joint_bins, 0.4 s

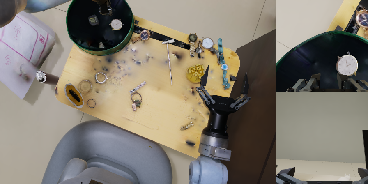R joints -88 69 24 121 15 4 5, 475 -188 350, 98 19 3, 19 -98 1, 103. L joints -36 -70 124 -59 -90 24 31, 582 231 99, 6 -11 -99, -86 -51 1, 29. Camera 293 9 1056, 4 1 -100, 37 -93 1

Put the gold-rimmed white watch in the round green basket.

128 128 128 128 128 128 128 255 129 119 123 118 114 151 109 129
